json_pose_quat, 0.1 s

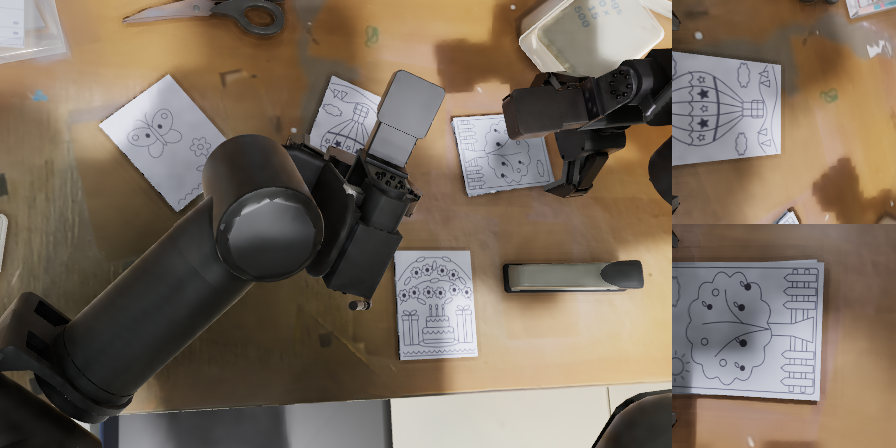R 371 -264 10, 0 0 -100, 99 13 0, 105. L 338 -14 27, 51 -22 -83, -37 -93 1, 107. Camera 147 200 706, 17 -27 -95, -4 -96 27
{"right": {"position": [0.371, -0.264, 0.010], "rotation": [0.002, -0.659, -0.752, 0.000], "gripper": 0.105}, "left": {"position": [0.338, -0.014, 0.027], "rotation": [0.061, 0.939, -0.180, 0.285], "gripper": 0.107}}

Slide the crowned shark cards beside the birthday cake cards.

{"right": {"rotation": [0.003, -0.658, -0.753, -0.001], "gripper": 0.106}, "left": {"position": [0.337, -0.014, 0.024], "rotation": [0.057, 0.941, -0.183, 0.280]}}
